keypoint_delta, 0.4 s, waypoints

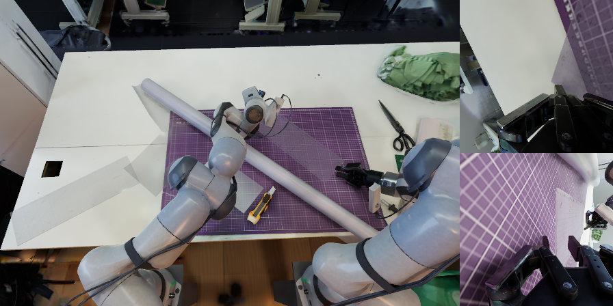R 464 1023 426, -74 48 47, -33 -87 37, 35. L 139 1038 810, 14 69 71, -36 71 -61, 0. Camera 1056, 0 89 45, 100 0 0

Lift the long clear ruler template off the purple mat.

R486496508505506501501499505 L496525494498506492498507493
